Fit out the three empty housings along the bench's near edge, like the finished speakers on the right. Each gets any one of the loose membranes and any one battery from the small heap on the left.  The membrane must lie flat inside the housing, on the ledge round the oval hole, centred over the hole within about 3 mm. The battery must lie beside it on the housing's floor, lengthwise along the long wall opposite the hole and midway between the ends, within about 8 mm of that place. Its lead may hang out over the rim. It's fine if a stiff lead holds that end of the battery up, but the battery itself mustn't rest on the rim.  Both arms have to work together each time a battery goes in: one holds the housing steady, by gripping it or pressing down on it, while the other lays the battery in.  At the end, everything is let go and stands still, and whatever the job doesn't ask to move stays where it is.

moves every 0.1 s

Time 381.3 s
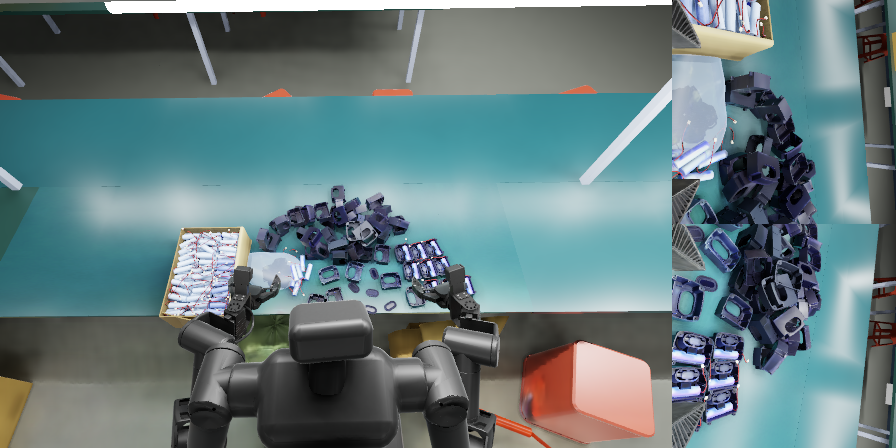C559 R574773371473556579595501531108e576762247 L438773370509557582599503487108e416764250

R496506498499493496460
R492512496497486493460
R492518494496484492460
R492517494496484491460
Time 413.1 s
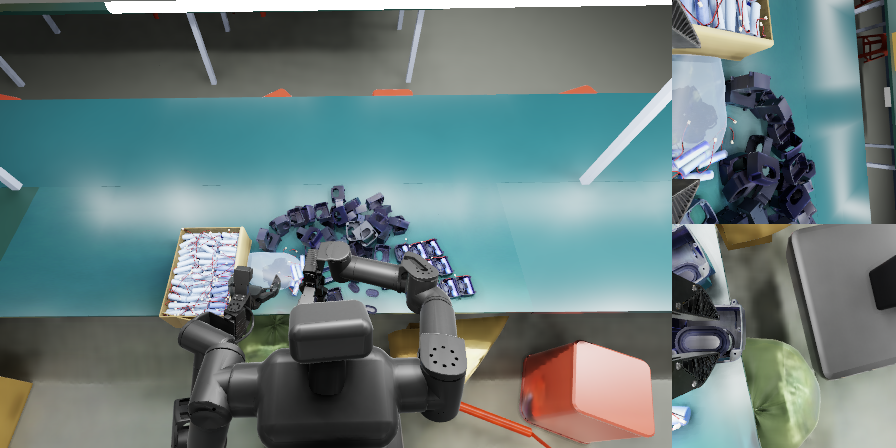C559 R477820357497598482402500519030e558736338 L438773370509557582599503487108e415763250

hold
hold
R500500501501500500530 L505510499499508500477
R500500501501500500530 L509519498498516501477
R495495506498506501540 L507529495496518502481
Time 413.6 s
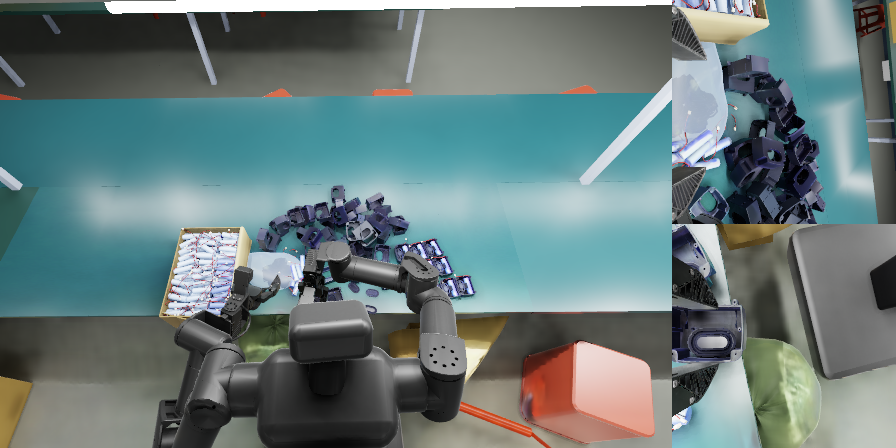C559 R477819358496598482402500521056e558736338 L441777371521557580596503472090e405757248

R491490513497512503528 L509529494496519501492e452465495
R489491515497516504518 L509529494497519502500e457467501
R490495513496517504508 L507529494497518502500
R492498513495517504500 L509529494496518501500
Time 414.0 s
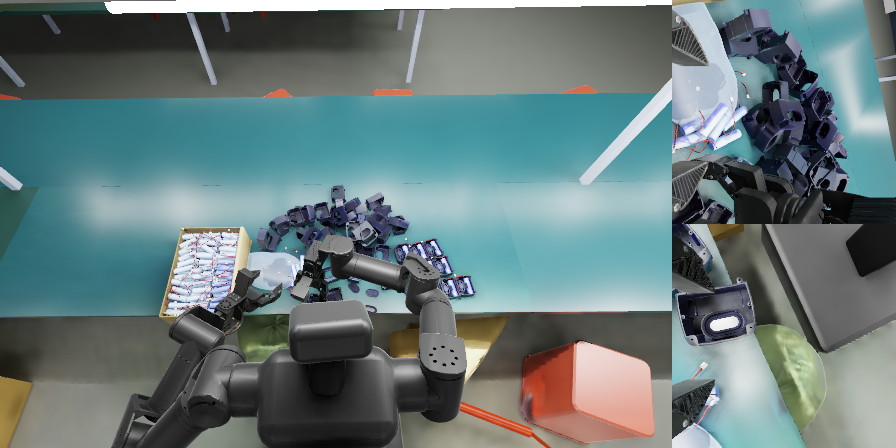C559 R473816363487597479409497542079e558737337 L445787369541559569585503447086e389746249

R491498515496517504500 L508528495496518502500
R489499517496517504500 L508526496497518502500
R486498517496516504500 L509525497498519501500
R486498518496516504500 L508526498498519501500
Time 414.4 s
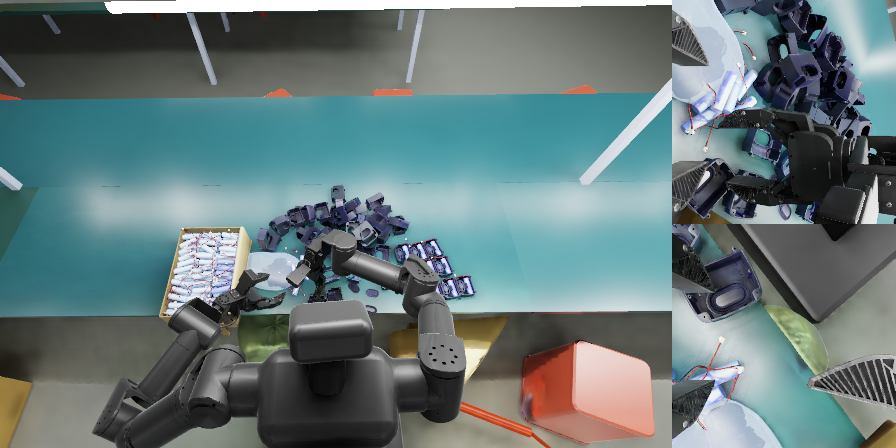C559 R469816370476594477423496563079e556739336 L450797367558562553567501425086e381740257

R485498518496517504500 L508526498497518501500
R486499519496517504500 L508524498497517501500
R486498518496517504500 L508522499498517501500
R486498518496517504500 L504512501499510501500
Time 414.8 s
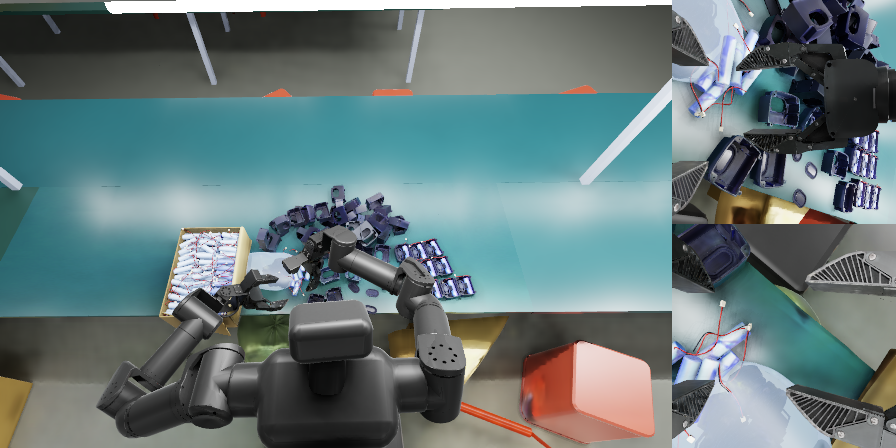C559 R464815378465592479441496581079e553740336 L453806366568565535547499412086e379739267

R486498518496516504500e489497502 L500504503
R491499510497509502500e493495503
R494498511498508501500
R491498512498510502500
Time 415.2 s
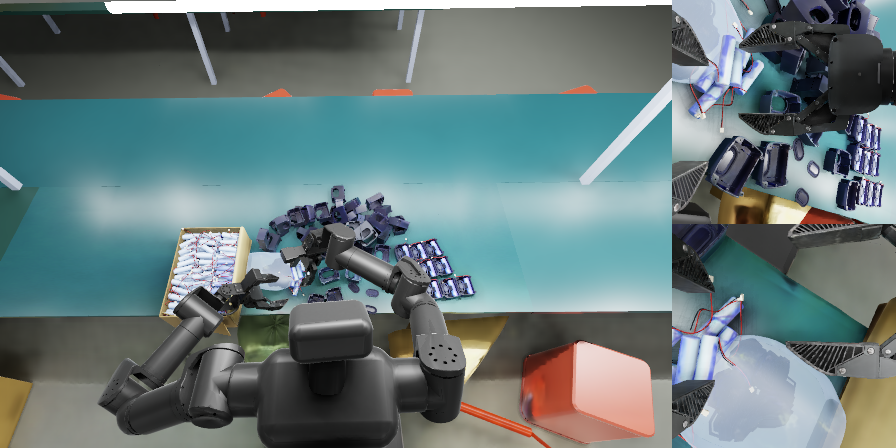C559 R460815384459589481455498589079e549739336 L453806366568565534546499411086e379740268

R491498511498510502500
R494499506499506502500
R495499505499504502500
R496500505499505501500e497495503
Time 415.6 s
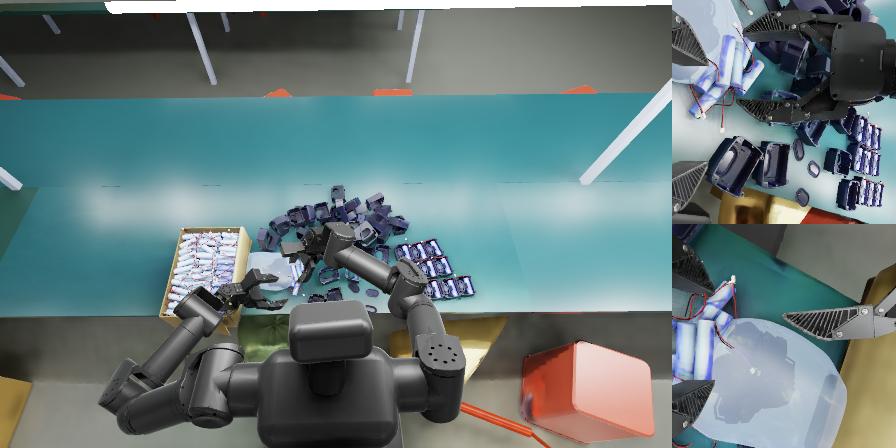C559 R458814386455587483464499593079e547739336 L453806366568565534546499411086e379740268

R495499506499505501500e497494504
R497499507500504500500
R497499507499505500500
R495498505499505501500
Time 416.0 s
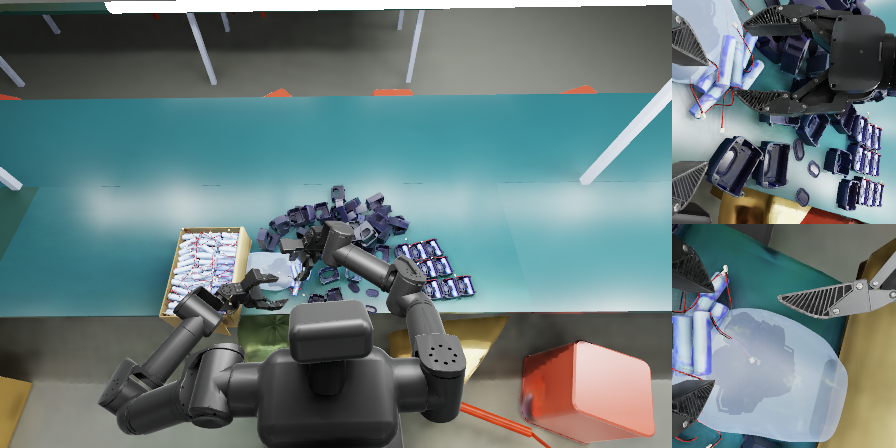C559 R457814389453587485471501596079e546738337 L453806366568565534546499411086e379740268

R496499504500503501500
R497500501
R498500500
R498499500
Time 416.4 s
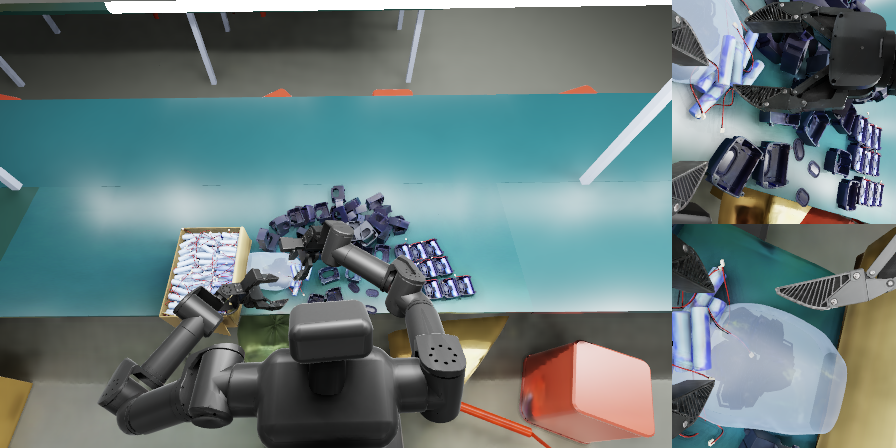C559 R456814389452587486473501596079e546738337 L453806366568565534546499411086e379740268

R498499500
R498499500
hold
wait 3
R500510498500498500500
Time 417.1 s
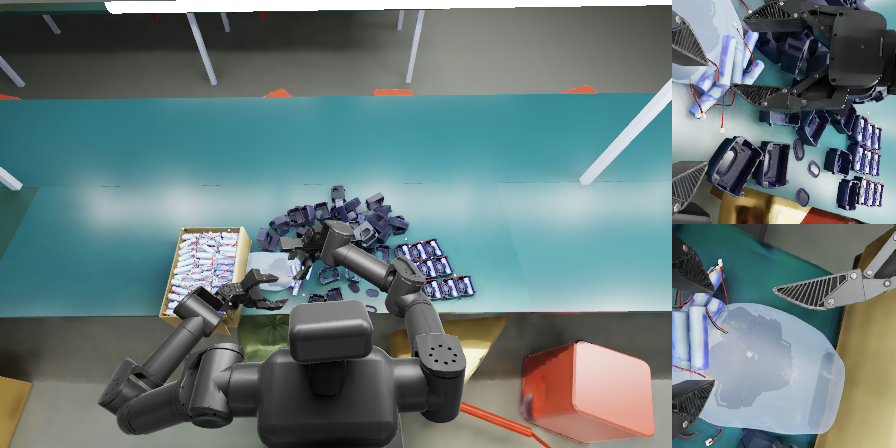C559 R456814389452586486472500596079e545738337 L453806366568565534546499411086e379740268

R500520497500496500500
R501524496499497499500
R501522497
R503513501
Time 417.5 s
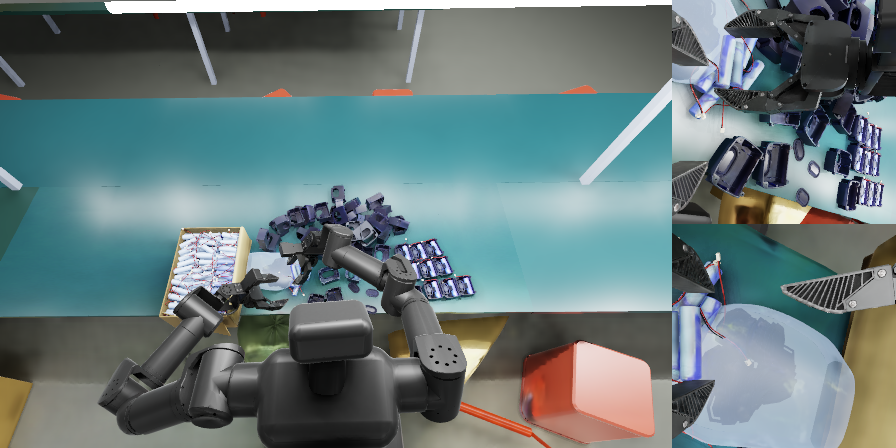C559 R455822388451586483469501595079e542736337 L453806366568565534546499411086e379740268

R506507503
R502502502501499499476
R501501501500499499476
R501501501500500500481
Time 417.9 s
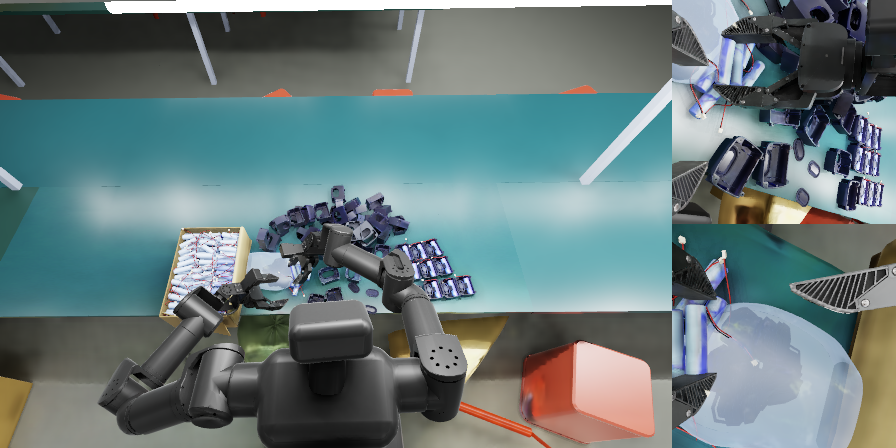C559 R455823388452586484469501595068e541734338 L453806366568565534546499411086e379740268

R502501501500500499489
R502501501500500499489
R501501501500500500489
R502487499 L505501498501507499500
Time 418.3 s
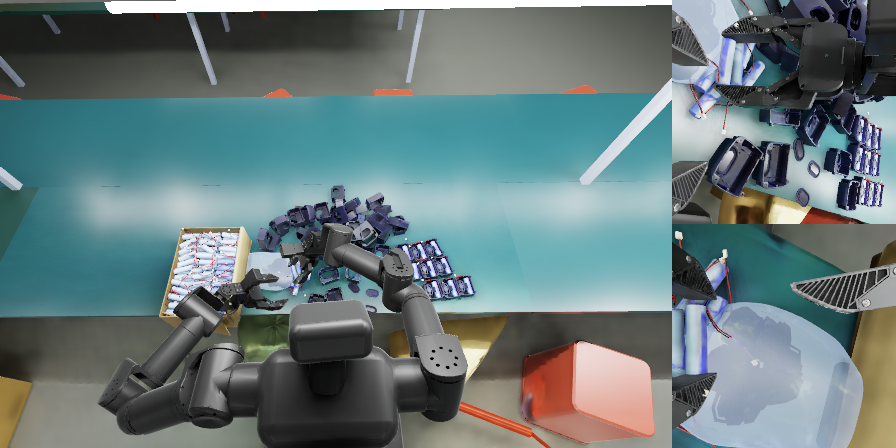C559 R456823388452586484469501595068e543733339 L454806366569565533544499410086e379740269

R503473498 L511502496501515498500
R510472489500505500490 L512504496500517498500
R517480479500510501490 L513503498501516498500
R513491481500506501490e533511494 L508502500501510498500
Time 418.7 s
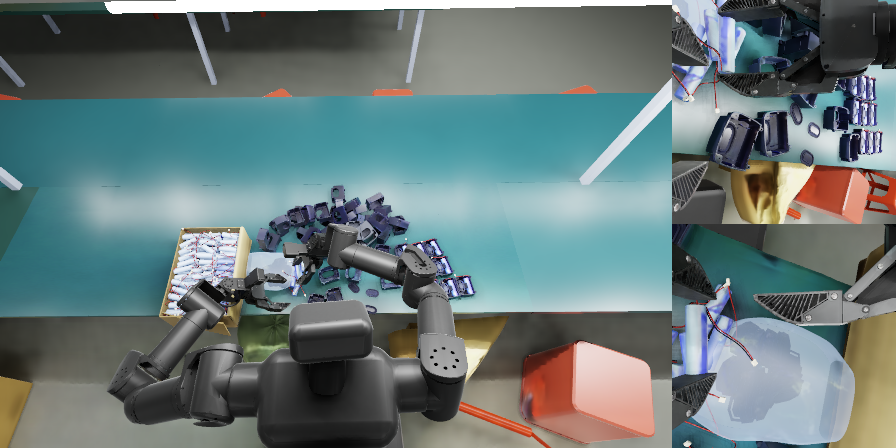C559 R461814384452587489478500597068e557733340 L458808363576562517522499402086e381742276

R513497478499507501490e527515489 L507501501500508498500
R516499472499512501490 L509502498500511498500
R519501472499511501490 L510502499501511498500
R518500470498510501490 L509502500501511499500
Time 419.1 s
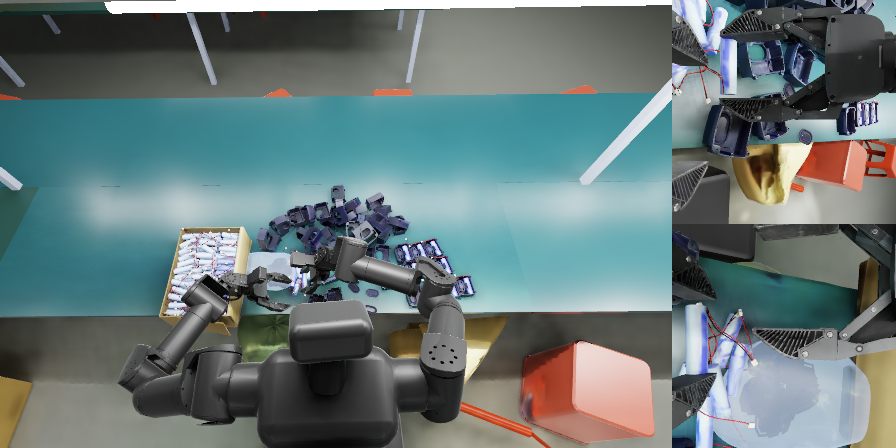C559 R468814375451587497493499600068e568739334 L461809362579561504506499400086e384745281

R521500469498512501490 L510502499500512498500
R520500470499511501490 L510501500500511498500
R516502472499510501490 L509503500501510498500
R513502476499510501490 L509502500501510498500
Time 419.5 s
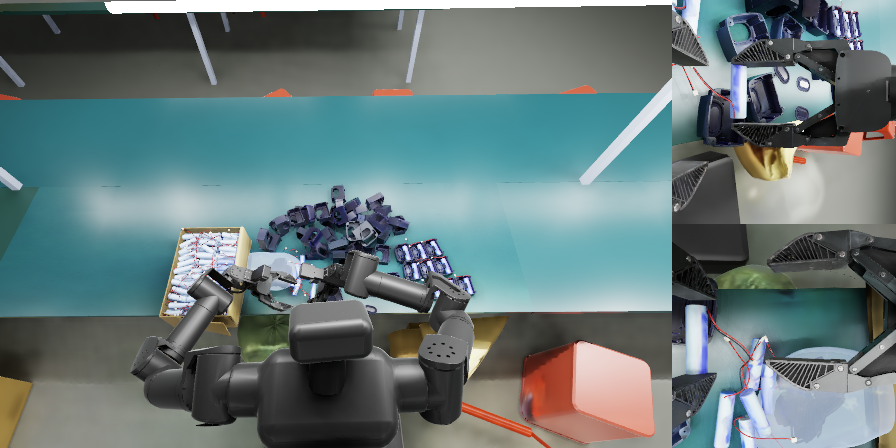C559 R476814366451587506510499599068e577746325 L464810361580559491489499401086e388749288

R511502479498509501490 L508503499500509499500
R509502482498507501490 L507501501500507499500
R504501489499503501490 L504500501500503499500
R502503491 L505502500
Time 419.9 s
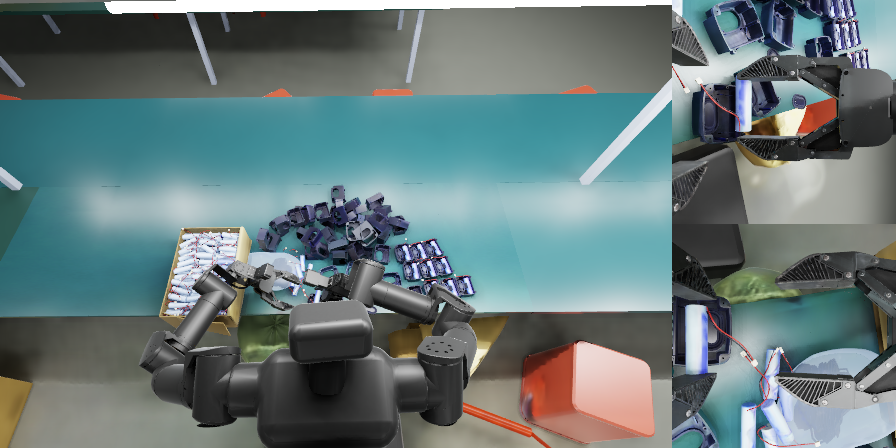C559 R479815361451586509518500598068e579750319 L466810361580558485481499402086e391750292

R502504493499501500490 L507504499
R503504493 L509505498
R501503493 L508505498
R502503494 L507504498
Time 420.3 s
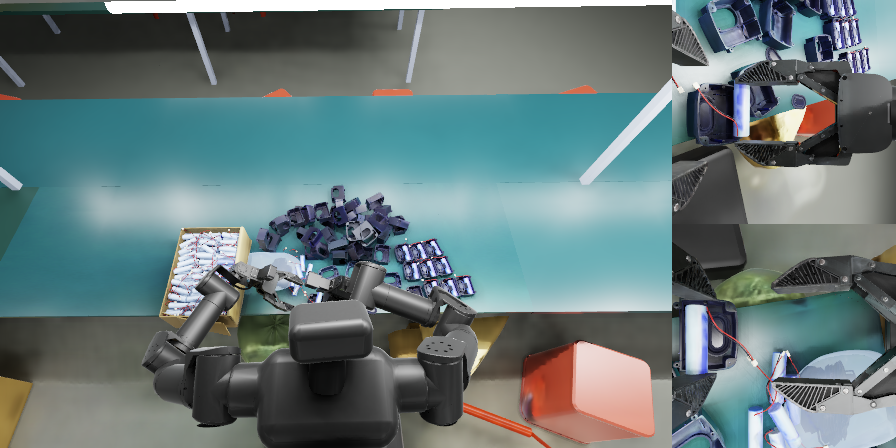C559 R480816360451587509519500598068e580751318 L469812360580558485481500402086e392751292

R502503494 L507504498
R502504494 L507505498
R501503494 L506504498
R500502495 L503502498
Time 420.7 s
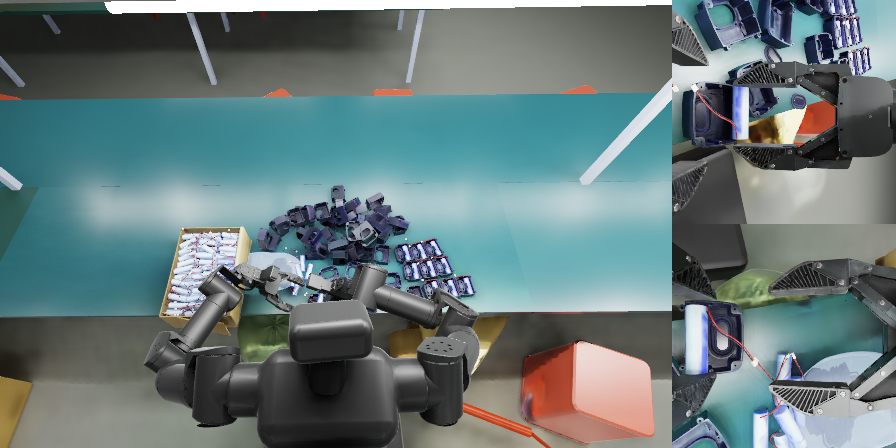C559 R481817359451587510520500598068e581751316 L470813360580558485481500402086e393752292

R499501496 L502501499
R498501496 L502501499
R499501496 L502501499
R499501496 L502501499
R499500498
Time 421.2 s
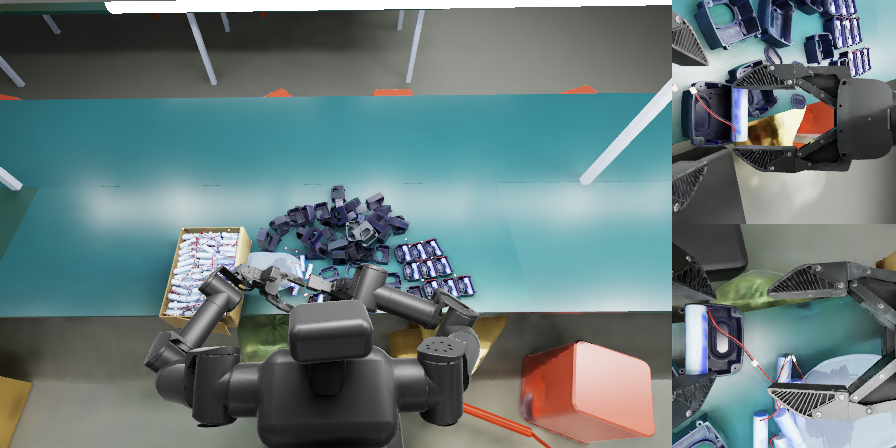C559 R481817358451587509519501598068e581751316 L471813360580558485482500402086e393752292

hold
hold
hold
hold
R500500500 L508504499500500500468
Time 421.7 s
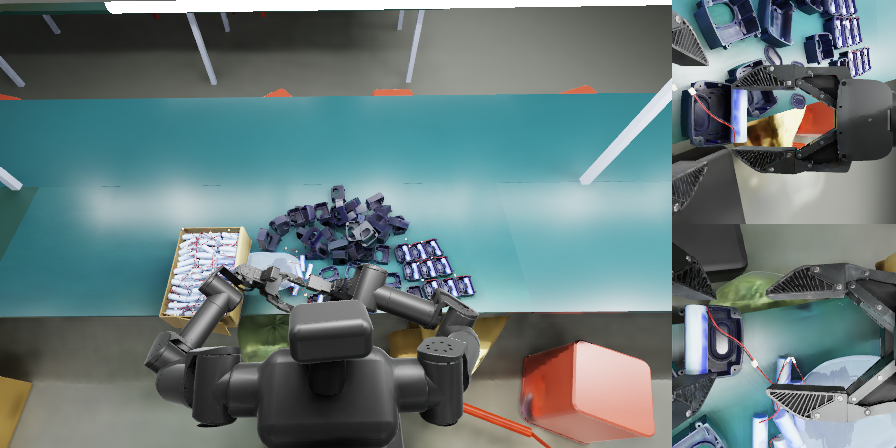C559 R481817358451587509519501598068e581751316 L471814360580558485482500402083e394752292

R500501500 L515508498500500500468
L513506497500500499475
L509505498500500500491
R500501500 L508506498
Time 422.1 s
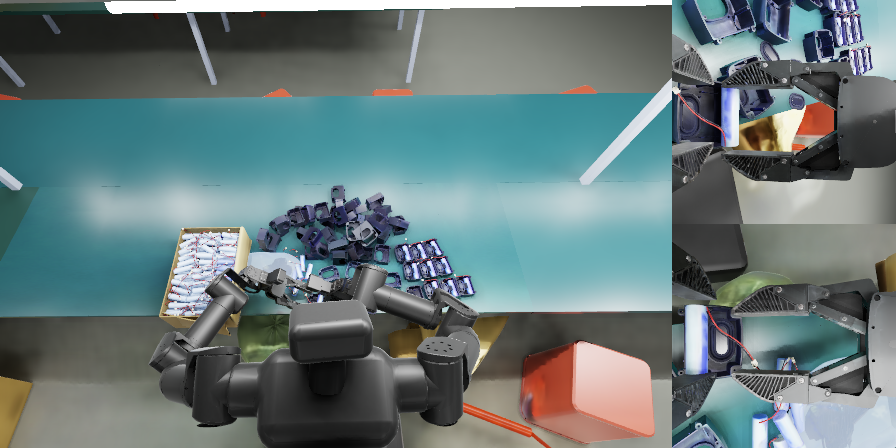C559 R481818358451587509519501598068e581751316 L476816359580558485482500402055e396754292

L509505498
L507503499
R500501500 L503505500
R500502500 L500506500
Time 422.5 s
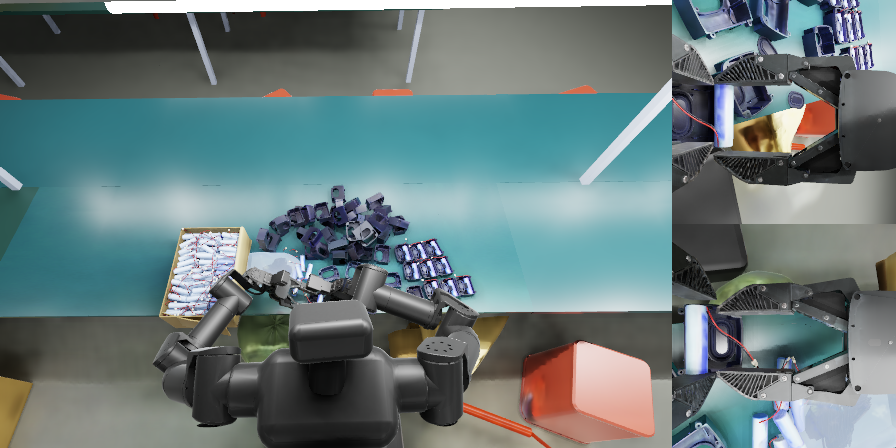C559 R481818358451586509519501598068e581751316 L478818358580558485482500402055e397755292

L499506501
L500505501
Re501496504 L500505501
Re502496505 L499503502
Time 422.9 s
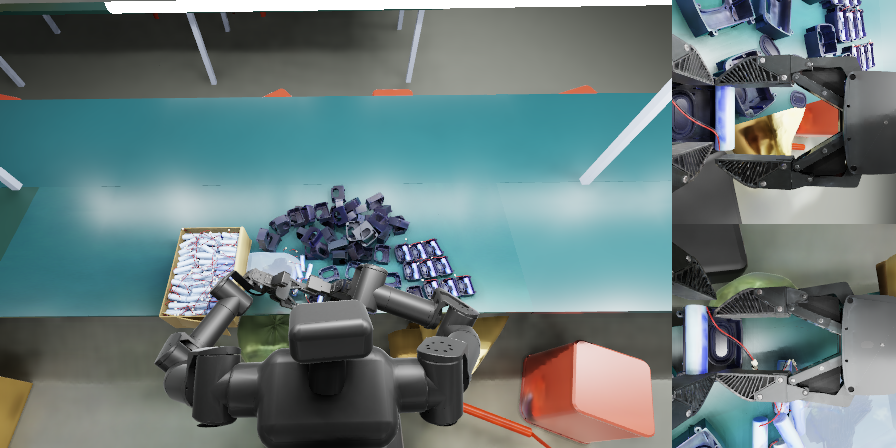C559 R481818357451586509519501598068e581751317 L479820358580558485481500402055e398756292

R501499502 L498503501
L498503501
L498503501
L498503501
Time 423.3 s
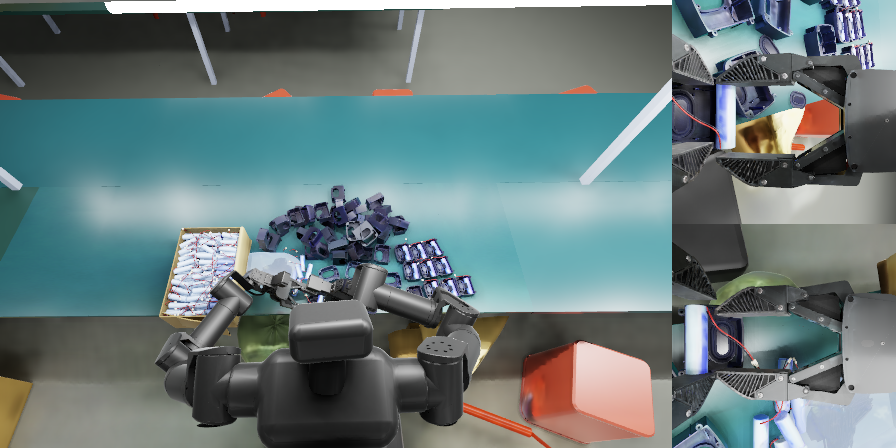C559 R481818358451587509519501598068e582751317 L479820358580557485481500402055e398756292

L498503501
L497503501
L497503500
L497503500
L497503500
L497503500
L497503501
L498503501
L498503500
R500501500 L498503500
R500502500 L498503500
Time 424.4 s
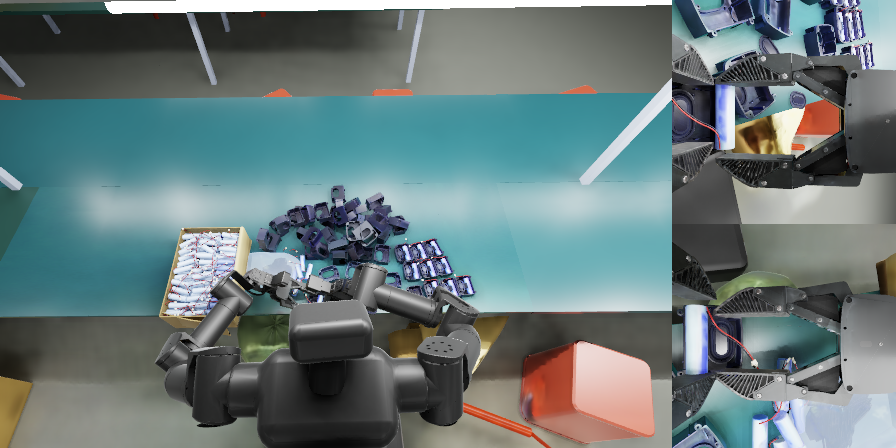C559 R481818358451586509519501598068e582750317 L479820358580557485481500402055e398756292

R500503501 L498503500
R500504501 L498503500
R500504500 L498503500
R500503499 L498503500
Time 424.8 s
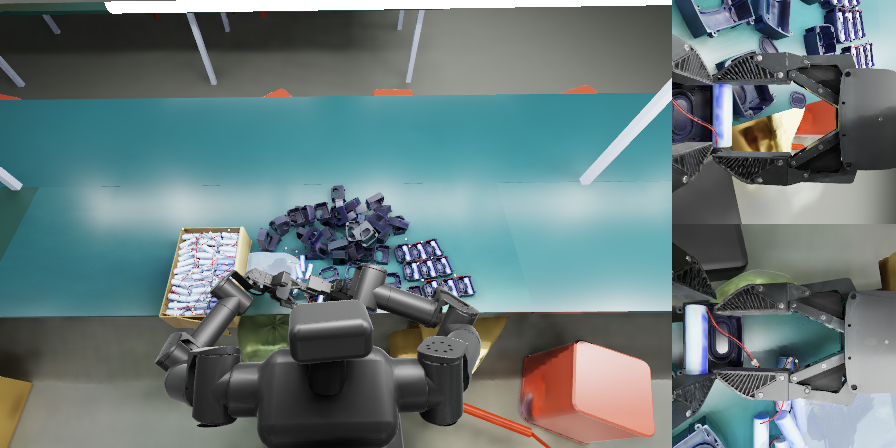C559 R481819358451586509519501598068e582750317 L479820358580557485481500402055e398756292

R500503499 L498503500
R500504499 L498503500
R500503498500500500514 L498503500
R500503498500500500506 L498503500
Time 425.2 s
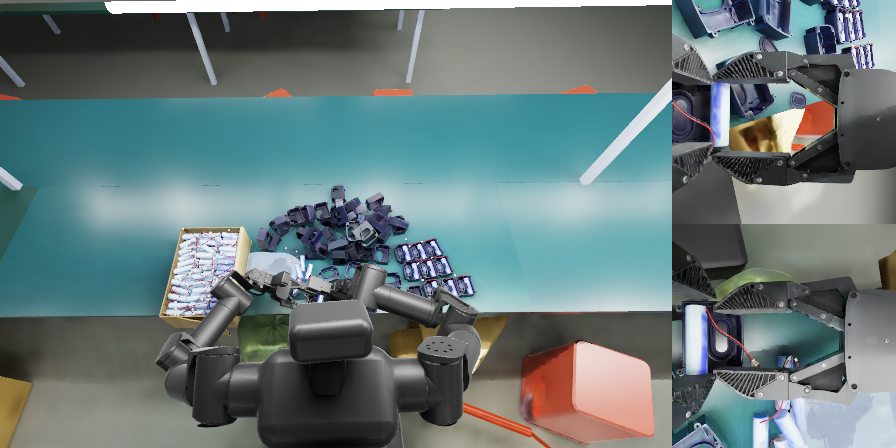C559 R481820358450586510519500598072e582750317 L479820359580557485482500402056e398756292

R500503498 L498503500
R501502499 L498503500
R501502499 L498503500
L498503500
R496493506499496499506 L498503500
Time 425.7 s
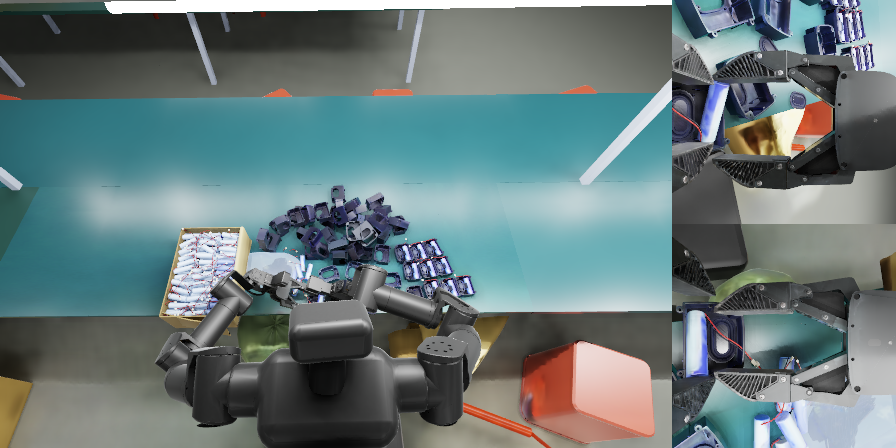C559 R481820358451587508518501598075e581750318 L479820359580557485481500402056e398756292

R491484513499491498506 L498503500
R483484525501488498500 L492493501500493501500
R480489533503486498500 L487484503499486502500
R486495527502489498500 L489482500500489501500
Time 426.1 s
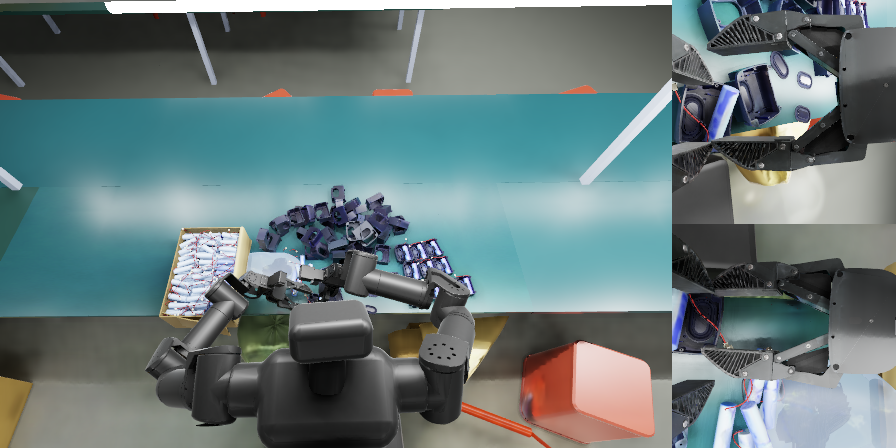C559 R475816366452588500501501600079e575742330 L475817360580559494494499400055e393753287

R486496528502491498500 L491484501501491501531
R483497530501489498500 L487486503500489501531
R481496532501489498500 L485486503500489501523
R482496534502489497500 L485487503500488501509
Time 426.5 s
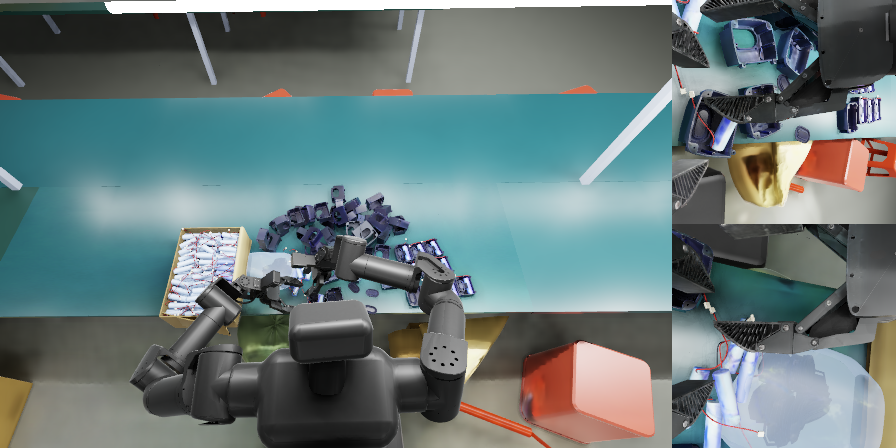C559 R469815377455589492486501599079e565735338 L470813361578562508511499401084e388750280

R481496532502489498500 L485489503500487501500
R483496529501491498500 L486490502500489501500
R487498523501493498500 L485490503500489500500
R489498518501494499500 L484490504500489500500
